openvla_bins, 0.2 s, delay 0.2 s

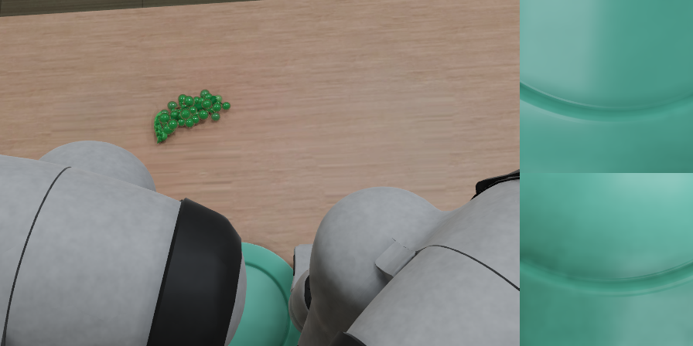R 84 226 860, 0 32 95, -4 -95 32, 70. L -166 234 853, -4 35 94, 6 94 -35, 70. Camera 915, 0 -32 -95

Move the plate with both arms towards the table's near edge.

111 130 129 128 128 128 232 112 130 129 128 128 127 232
